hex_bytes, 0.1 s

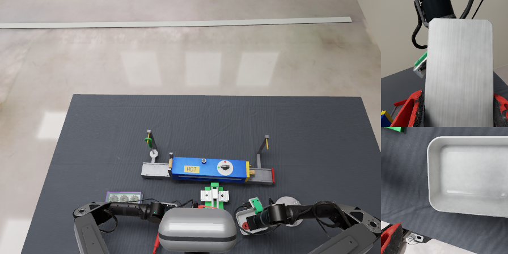R 241 1134 149, -15 99 4, 96 14 26, 90. L 67 1042 164, 100 -4 -9, -7 38 -92, 50. Camera 1261, -2 88 48, 100 2 0

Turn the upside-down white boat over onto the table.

80080080080080080000084375678B8C586685FE55
